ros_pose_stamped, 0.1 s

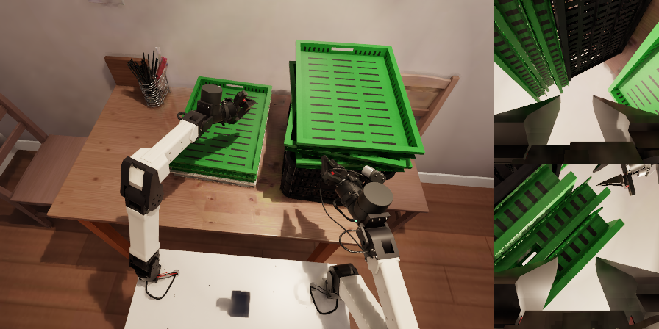R 263 -212 368, 91 38 -13, -20 70 69, 41. L 517 19 300, 63 -69 -35, 3 47 -88, 40. Camera -177 -16 1004, 54 3 -84, 8 -100 2
right_pose: {position: {x: 0.2631, y: -0.2124, z: 0.3684}, orientation: {x: 0.137, y: 0.738, z: 0.363, w: 0.553}}
right_gripper: {position: 0.0407}
left_pose: {position: {x: 0.5171, y: 0.0190, z: 0.2999}, orientation: {x: -0.160, y: 0.805, z: -0.488, w: 0.296}}
left_gripper: {position: 0.0398}

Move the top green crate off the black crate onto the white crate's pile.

right_pose: {position: {x: 0.2637, y: -0.2376, z: 0.3783}, orientation: {x: 0.211, y: 0.698, z: 0.402, w: 0.554}}
right_gripper: {position: 0.0399}
left_pose: {position: {x: 0.5140, y: -0.0054, z: 0.3192}, orientation: {x: -0.175, y: 0.779, z: -0.533, w: 0.282}}
left_gripper: {position: 0.0396}
